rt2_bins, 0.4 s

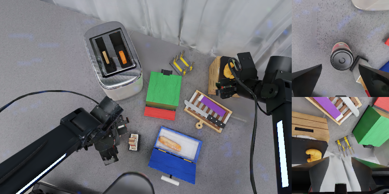R 516 -190 190, 34 40 -85, -48 85 21, 46. L 263 147 124, 3 -1 -100, 59 -81 2, 73. Camera 245 5 797, 25 7 -97, 27 -96 0

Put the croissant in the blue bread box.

0 154 116 129 130 125 102 113 128 128 128 128 128 128 29
